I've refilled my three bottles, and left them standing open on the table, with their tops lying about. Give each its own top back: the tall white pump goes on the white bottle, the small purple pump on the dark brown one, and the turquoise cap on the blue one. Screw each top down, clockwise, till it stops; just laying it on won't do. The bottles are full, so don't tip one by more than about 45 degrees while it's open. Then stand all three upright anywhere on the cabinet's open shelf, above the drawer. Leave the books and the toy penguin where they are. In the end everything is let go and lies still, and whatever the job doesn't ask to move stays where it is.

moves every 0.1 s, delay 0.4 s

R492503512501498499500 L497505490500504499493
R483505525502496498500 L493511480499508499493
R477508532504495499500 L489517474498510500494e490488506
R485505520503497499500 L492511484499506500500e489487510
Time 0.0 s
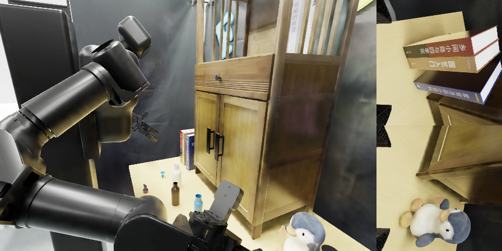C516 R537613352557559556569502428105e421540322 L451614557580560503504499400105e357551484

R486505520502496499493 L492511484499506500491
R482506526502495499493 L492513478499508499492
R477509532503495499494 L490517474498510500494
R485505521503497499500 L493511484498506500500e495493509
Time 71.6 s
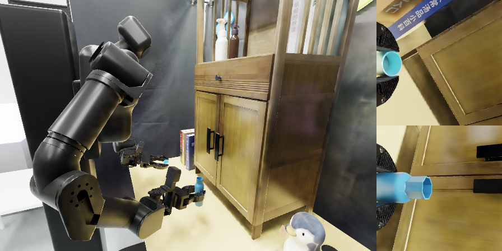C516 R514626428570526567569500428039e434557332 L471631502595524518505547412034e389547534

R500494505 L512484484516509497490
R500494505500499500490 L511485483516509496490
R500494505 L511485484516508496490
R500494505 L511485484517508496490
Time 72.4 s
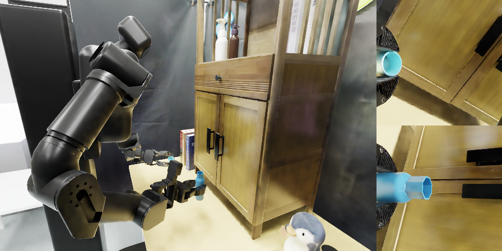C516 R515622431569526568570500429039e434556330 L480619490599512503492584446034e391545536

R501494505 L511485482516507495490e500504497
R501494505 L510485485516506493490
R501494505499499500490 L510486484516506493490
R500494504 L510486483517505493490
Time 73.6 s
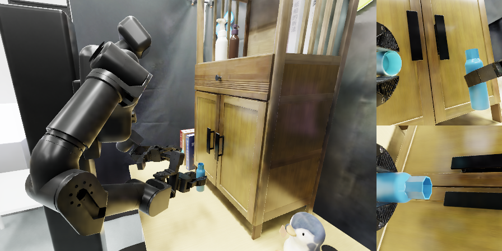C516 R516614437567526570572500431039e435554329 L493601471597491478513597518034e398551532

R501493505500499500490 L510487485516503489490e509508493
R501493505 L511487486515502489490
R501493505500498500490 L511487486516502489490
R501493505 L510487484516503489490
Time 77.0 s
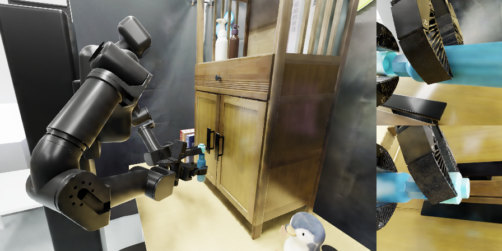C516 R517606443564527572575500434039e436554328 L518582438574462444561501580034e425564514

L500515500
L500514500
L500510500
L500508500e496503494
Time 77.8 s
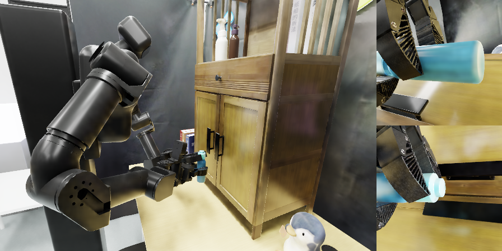C516 R517606442564528572575499434039e437554327 L518589438573461444561501579034e427568505

R491500498500489499490 L492503496501507501490
R495500498499494500490 L495503497501504501490e495501500
R495501499499495500490 L496502497500503500490e494502498
R494500499500494500490 L496501497500503500490
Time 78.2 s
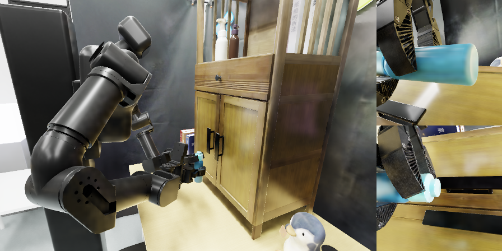C516 R512606442549527583586500450039e442551322 L513590436567461436570501572034e426568506

R494501498500493500490 L495502496500504501490
R493501498500492500490 L495502496500505501490
R494501499500493500490 L495502497501505501490
R497501499500496500490 L498502498
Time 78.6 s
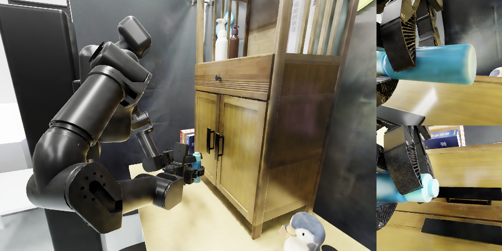C516 R510605441541527587590499457039e446548320 L511590436563461432573501568034e426568507

R498501500 L500502498e496502498
L500502498e496502497
L500502499
L500502499
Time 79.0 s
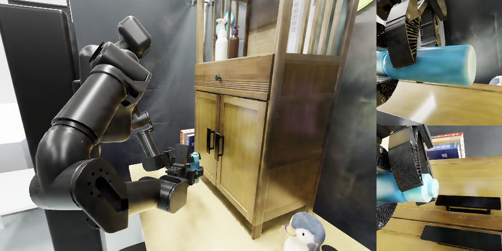C516 R508605440534526590594499465039e448547318 L509590435559462429577501564034e426567507

L500502499
L500502499
hold
hold
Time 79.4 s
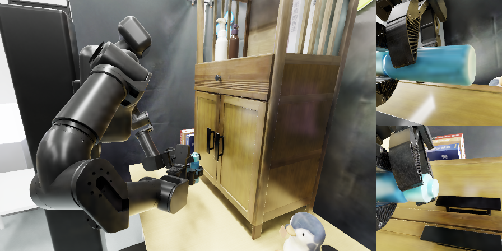C516 R508606440534527590594499465039e450547317 L510590435559462429577501564034e425567508

R492501498500491500490 L493501497500505500490
R484500497500483500490 L487501494500510500490
R483499495500480500490 L485500493500512500490
R483498495500480500490 L485499493500512500490
R483499495500480499490 L485500493500512500490
R483499496500480499490 L485500494500512500490
R483499496500480500490 L486499494500512500490
R483498496501480500490 L486499494500512500490
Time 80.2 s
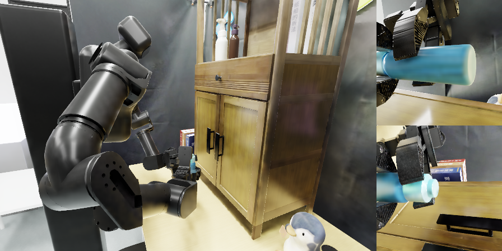C516 R501606438509527596600500491039e457545316 L503591432547462420586501550034e426567509

R484498495501481499490 L486499495500512500490e500499502
R485498495501481499490 L487498495500512500490e500499501
R485497496501481499490 L488497496499510500490
R485497496501481500490 L487498496499510500490
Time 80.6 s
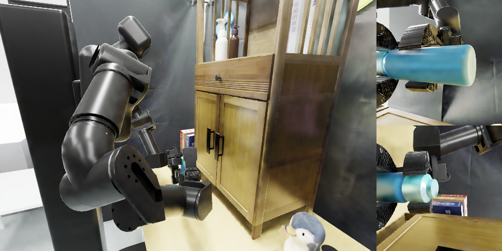C516 R493606435480528594598500521039e465545317 L496591429532462413594501534034e427566510

R485498496501480500490 L487498495500511500490
R485498496501480500490 L488498495500512500490
R485497497501481500490 L488498496500512500490
R485498496501481499490e510514519 L488498495500511500490
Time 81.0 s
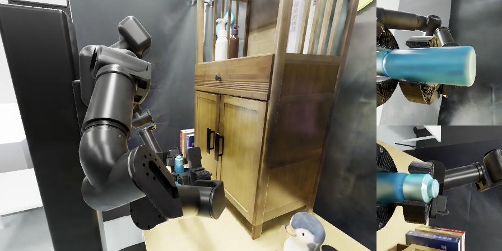C516 R486606432454528585588500547040e471547320 L489591426516462409599501517035e428565510

R492498499502489499490e504511513 L494498497499506500490
R499498503502497500490 L501498499
R501499503 L503498500500499500539
R501498503 L502498500500499499539
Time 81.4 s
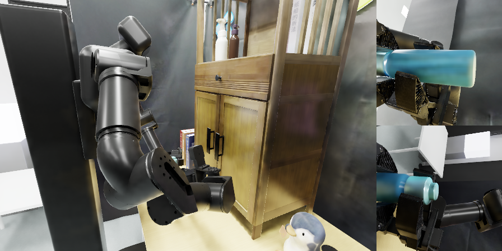C516 R479606428432528567570501571041e476551326 L482591424499463407600502498035e431565510

R501498503 L502498501500500499535
R503499501 L501498502500500499517
R503500501 L501498501500499499505
R503500501
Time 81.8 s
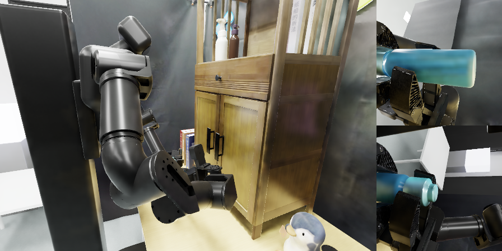C516 R477606428429527565567500574040e476553328 L483591423499462407600503498055e432565510

hold
hold
hold
L501505511
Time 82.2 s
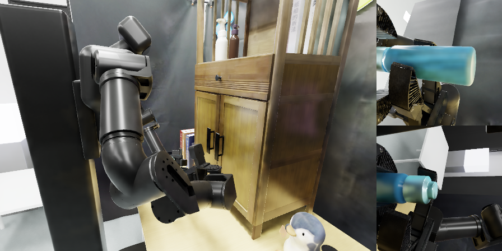C516 R478605429429527565568500573039e476553328 L483591424498463407600501498072e432564510

L502509521
L503512526
L502511525
L501507515
L499505513
